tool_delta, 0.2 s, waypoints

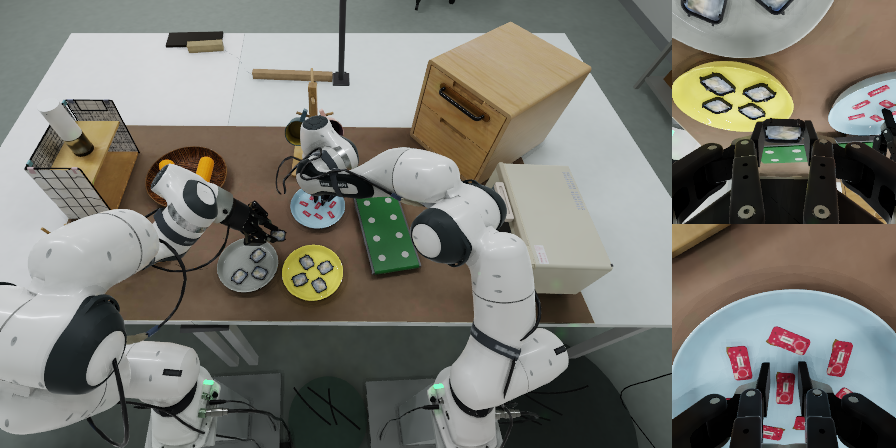R -39 1020 740, 0 100 -1, 88 0 -47, 25. L -168 917 544, 65 76 2, -3 0 100, 37. Camera 1037, 1 85 53, 100 -2 0

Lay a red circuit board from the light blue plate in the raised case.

R500502505500501500499 L500502502501500500463
